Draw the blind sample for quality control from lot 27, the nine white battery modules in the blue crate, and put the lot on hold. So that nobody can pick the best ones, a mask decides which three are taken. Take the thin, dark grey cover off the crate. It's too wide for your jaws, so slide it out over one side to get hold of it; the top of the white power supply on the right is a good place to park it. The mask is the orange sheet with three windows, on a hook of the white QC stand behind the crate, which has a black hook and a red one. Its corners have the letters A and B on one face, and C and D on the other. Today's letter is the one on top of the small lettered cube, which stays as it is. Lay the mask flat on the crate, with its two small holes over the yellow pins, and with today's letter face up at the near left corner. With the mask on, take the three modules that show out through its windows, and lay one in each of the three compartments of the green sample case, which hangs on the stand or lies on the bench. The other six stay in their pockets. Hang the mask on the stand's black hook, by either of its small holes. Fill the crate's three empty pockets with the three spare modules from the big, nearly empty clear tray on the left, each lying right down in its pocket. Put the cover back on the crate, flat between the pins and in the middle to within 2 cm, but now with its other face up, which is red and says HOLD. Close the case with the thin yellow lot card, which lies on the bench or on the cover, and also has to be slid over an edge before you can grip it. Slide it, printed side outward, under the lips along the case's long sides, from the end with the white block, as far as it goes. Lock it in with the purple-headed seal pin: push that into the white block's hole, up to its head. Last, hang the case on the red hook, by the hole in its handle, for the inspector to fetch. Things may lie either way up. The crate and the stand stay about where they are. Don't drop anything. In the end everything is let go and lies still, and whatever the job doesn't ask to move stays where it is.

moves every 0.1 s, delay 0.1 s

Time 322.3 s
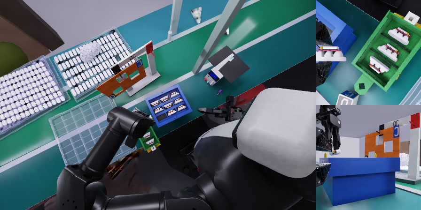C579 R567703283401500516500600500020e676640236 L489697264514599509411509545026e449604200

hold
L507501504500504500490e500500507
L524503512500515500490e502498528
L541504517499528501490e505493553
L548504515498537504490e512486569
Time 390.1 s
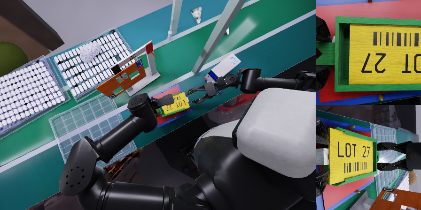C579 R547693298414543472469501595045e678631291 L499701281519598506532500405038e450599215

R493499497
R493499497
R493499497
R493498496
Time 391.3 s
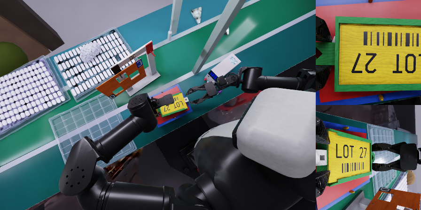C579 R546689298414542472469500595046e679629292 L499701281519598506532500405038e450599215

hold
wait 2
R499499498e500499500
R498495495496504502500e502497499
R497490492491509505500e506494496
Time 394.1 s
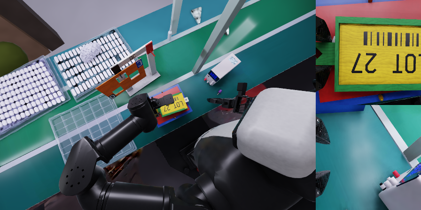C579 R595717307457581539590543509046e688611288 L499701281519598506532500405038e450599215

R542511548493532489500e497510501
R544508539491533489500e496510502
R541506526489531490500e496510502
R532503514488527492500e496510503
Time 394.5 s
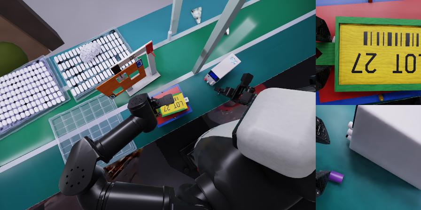C579 R614722322491591539589525463046e687614289 L499701281519598506532500405038e450599215

R522501505490521494500e496509502
R511499502494513497500e497506502
R503500501498505500500e499503501
hold
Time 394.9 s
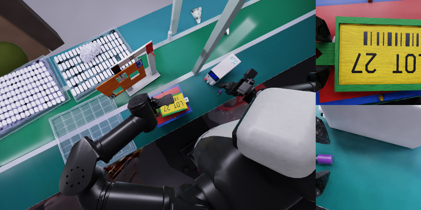C579 R622722324507596528578512439046e686617290 L499701281519598506532500405038e450599215

hold
hold
hold
R499506500500502500484
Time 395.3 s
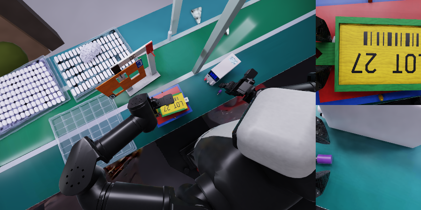C579 R622722324507596528578513438046e686617289 L499701281519598506532500405038e450599215

R499512499500503500484
R500514499500503500487
R501510500500503500495
R500509500
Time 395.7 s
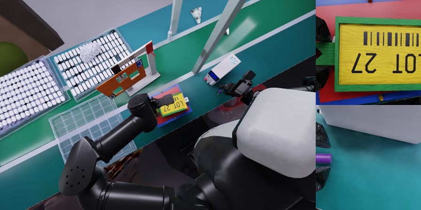C579 R622726324508596528575513435032e685622286 L499701281519598506532500405038e450599215

R500509500
R500507500
R500504501
R499503501
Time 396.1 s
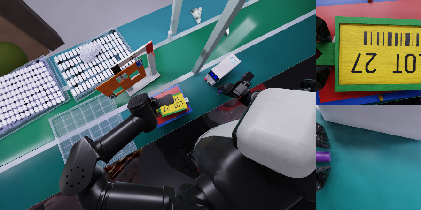C579 R622729324508596527574512434031e685625284 L499701281519598506532500405038e450599215

R500502500500500500469
R499500501500500500469
R500500501500500500478
R500500500500500499483
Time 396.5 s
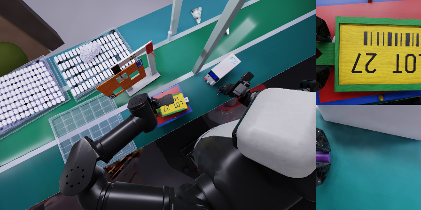C579 R622730324508596527574513434018e684626284 L499701281519598506532500405038e450599215

R500500500500500499483
R499500500500499500483
R500494501
R501488501
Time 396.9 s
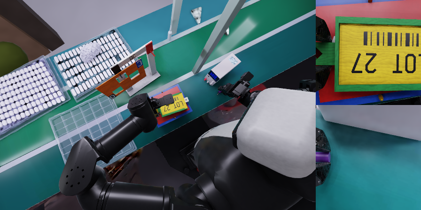C579 R622730324508596527575512435018e684625284 L499701281519598506532500405038e450599215

R500487501
R500488499
R500487499
R500488500
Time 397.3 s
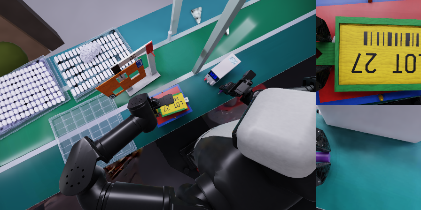C579 R622725324508596527575512435018e685622286 L499701281519598506532500405038e450599215

R500494500
R501498499
hold
hold
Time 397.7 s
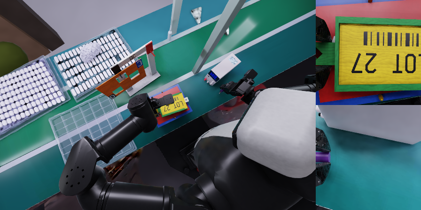C579 R622723324508596527575512435018e685620288 L499701281519598506532500405038e450599215

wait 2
R499500502502499500490e500501499
R496502505506497501490e500503499
R491503507512493503490e499504498
R485502505516488505490e500504497
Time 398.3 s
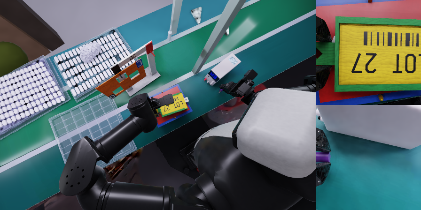C579 R621722326506594535577518439018e685620288 L499701281519598506532500405038e450599215

R479498498518484507490e500504496
R473492491518482508490e500504496
R469487483516482509490e500503496
R469484478514483510490e500503497
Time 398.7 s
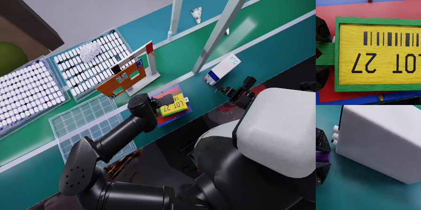C579 R610719326485580558584541465018e685622286 L499701281519598506532500405038e450599215

R474485477510485508490e500502498
R484491482505490505490e500501498
R494497493502496502490e500501499
R500500497
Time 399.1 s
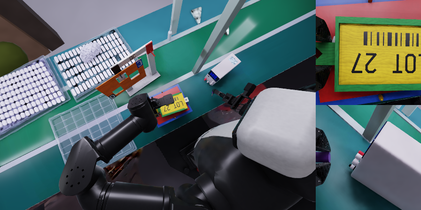C579 R601713320467570563584553486018e686622285 L499701281519598506532500405038e450599215

hold
hold
hold
R497499504502499501490e499503499
R489494514509497504490e497508499
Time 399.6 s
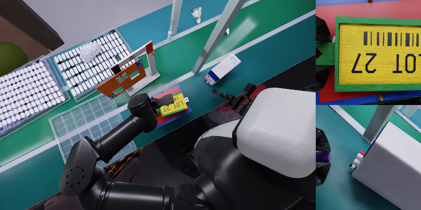C579 R601713319466570563584553486018e685623285 L499701281519598506532500405038e450599215

R477485527517493507490e493514501
R465476532524488510490e489518503
R454466531530483513490e485522506
R444459521533478513490e481525510
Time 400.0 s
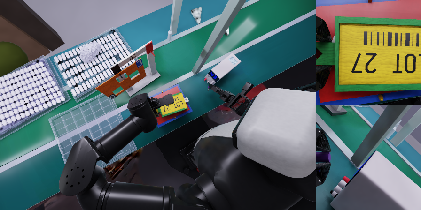C579 R590705329450546573576563513018e682628286 L499701281519598506532500405038e450599215

R437454507536473513490e476526514
R434452489538469513490e472525518
R438458470538466511490e469523521
R445467454537464509490e467519523
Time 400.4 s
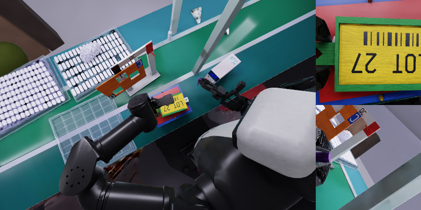C579 R565685328417497556546553571018e673637291 L499701281519598506532500405038e450599215

R457480447534464507490e467514524
R470492446531466504490e469509524
R482501454526471502490e474505521
R491506466520478500490e480502516
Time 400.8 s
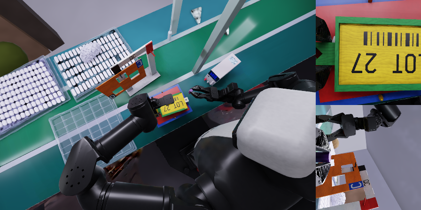C579 R549678306404473502498515599018e661643300 L499701281519598506532500405038e450599215

R496506480512487500490e487500510
R499503493505495500490e494500505
R499502497
hold
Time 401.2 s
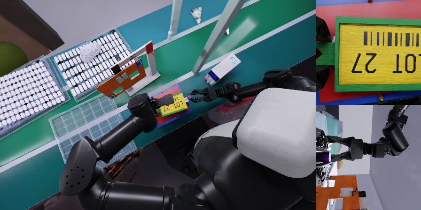C579 R547679299405474483482500598018e656643304 L499701281519598506532500405038e450599215

hold
hold
R497502499
R494504497
R493505497
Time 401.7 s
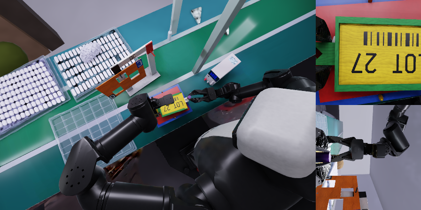C579 R547680298405474483482500598018e655644304 L499701281519598506532500405038e450599215

R496506499
R499507500
R501507501
R500506500e502506492
